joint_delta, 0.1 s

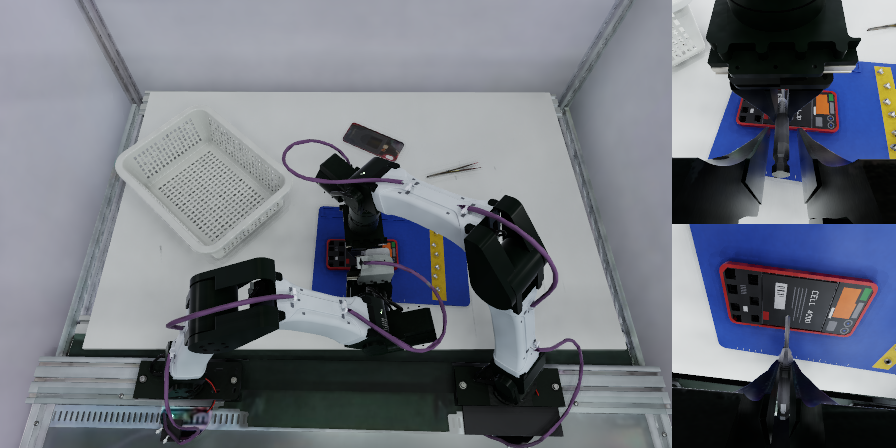R joints 47 115 92 -62 5 42, 246 -27 75, 10 1 -99, 9 -100 0, 14. L joints -82 114 68 -31 -78 -77, 212 -31 83, 97 10 -23, 10 -99 0, 34. Camera -157 15 946, 48 1 -88, 2 -100 -1

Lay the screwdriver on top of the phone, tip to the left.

R500494499498504505486 L492493498493499497503
